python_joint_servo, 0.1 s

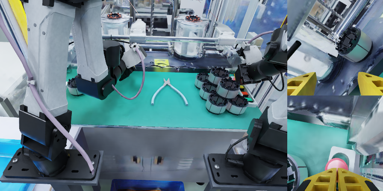R joints -24 89 33 5 -19 -28, 341 -322 14, 68 6 -73, 16 -98 7, 0. L joints -23 115 22 84 -14 50, 395 105 56, 98 -16 -13, -20 -59 -78, 49. Camera -208 29 376, 77 0 -64, 2 -100 2
right.servo_j([-0.420, 1.546, 0.579, 0.079, -0.331, -0.497])
right.gripper.move(0.000)
left.servo_j([-0.401, 2.005, 0.385, 1.474, -0.238, 0.867])
left.gripper.move(0.049)

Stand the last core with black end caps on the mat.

right.servo_j([-0.416, 1.554, 0.581, 0.067, -0.323, -0.495])
left.servo_j([-0.363, 1.998, 0.352, 1.467, -0.181, 1.088])
left.gripper.move(0.050)
